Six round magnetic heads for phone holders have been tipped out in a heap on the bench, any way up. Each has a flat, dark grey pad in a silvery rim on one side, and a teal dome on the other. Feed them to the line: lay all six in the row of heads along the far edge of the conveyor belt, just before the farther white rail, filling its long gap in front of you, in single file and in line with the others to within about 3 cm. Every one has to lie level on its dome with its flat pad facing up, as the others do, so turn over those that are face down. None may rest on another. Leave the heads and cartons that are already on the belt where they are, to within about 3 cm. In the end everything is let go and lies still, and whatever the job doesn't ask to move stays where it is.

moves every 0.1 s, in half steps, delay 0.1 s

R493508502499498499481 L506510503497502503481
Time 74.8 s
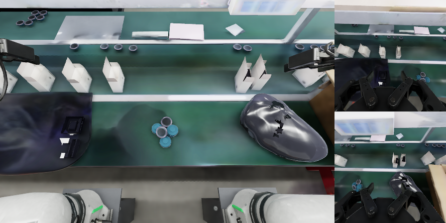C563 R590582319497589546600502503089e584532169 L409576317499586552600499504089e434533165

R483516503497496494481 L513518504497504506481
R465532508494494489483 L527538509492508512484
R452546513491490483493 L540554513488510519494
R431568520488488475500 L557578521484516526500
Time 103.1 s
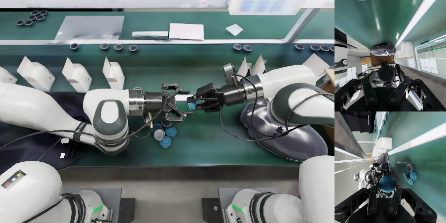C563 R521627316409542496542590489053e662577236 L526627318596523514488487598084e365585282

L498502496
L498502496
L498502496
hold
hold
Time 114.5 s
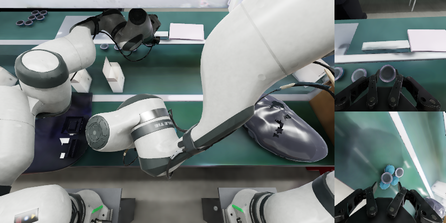C563 R490658299525591534555458572071e566521277 L473668448502582557600500497053e418591308

R517550500516488526500 L497534497
R524562504513488527500 L500538497
R528564505508492521500 L503542500e521514501
R521558509502496516500 L504540501e524512501
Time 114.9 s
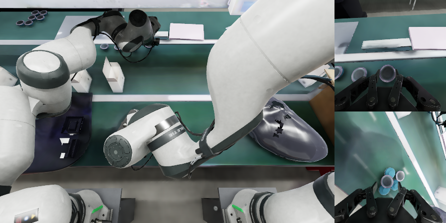C563 R491664300514589544554456572071e566521277 L472671447501583556600501496053e418591308

R513554510499498510500 L504532507
R502548504496500507500 L503514511
R497546497493500504500 L503504514
R493540493492500506500 L503504511
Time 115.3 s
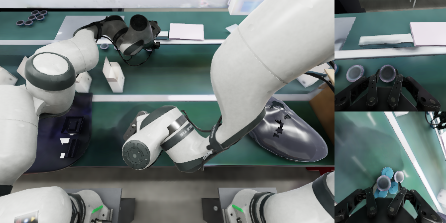C563 R494669304511587547554455571071e566522279 L472675446501583556600501497053e420593308

R490534493492500506500 L503504508
R490528493492502506500 L503504508
R490524490493502504500 L503504508e513500501
R491522492493502504500 L504504507e513498501
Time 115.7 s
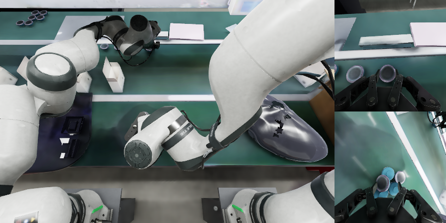C563 R494671304510588547554456571071e566524281 L472675447501583556600501497053e421593308

R493522490493500504500 L503504503
R493520490493500504500 L503504500
R494520492492500503500 L501504499
R496514493494500503500 L500504497
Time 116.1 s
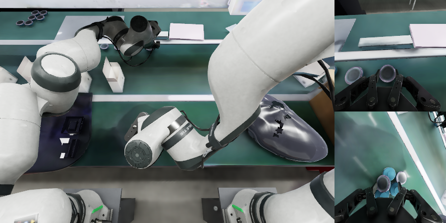C563 R494672304509588546555457572071e566525282 L473675448501582557600501496053e422592308

R497510497 L500504497
R499504499 L500504497
L500504497
R497494500 L500504497
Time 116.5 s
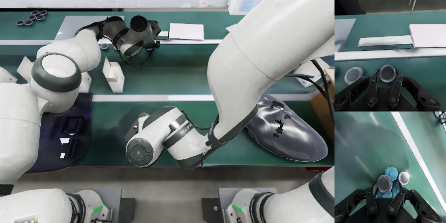C563 R494674303508590544555459573071e566526284 L473675448502582557600500496053e422593308

R499494501 L500504497
R499494501 L500504497
R500494500 L500504497
R501494501 L500504497
R501494501 L500504497
R501494501 L500504497
R501494501 L500504497
R501494501 L500504497
R501496501 L500504497
R503496500 L500504497
L500504497
